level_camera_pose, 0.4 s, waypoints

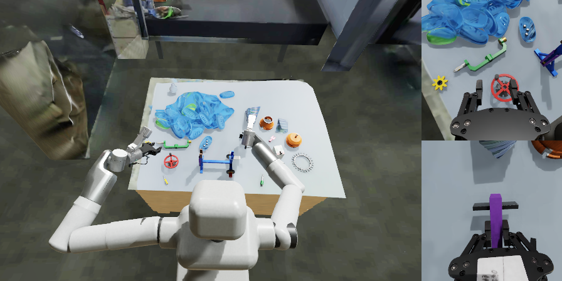R 232 1189 739, 13 82 56, 97 0 -23, 15. L -279 1008 567, 41 64 65, 85 0 -53, 40. Camera 1243, 1 86 51, 100 -1 0
R558797435513582556597500477015 L430752392541564565585500447040

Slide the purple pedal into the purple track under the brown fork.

R557793435510581558597504478000 L431752392540561569584505447040
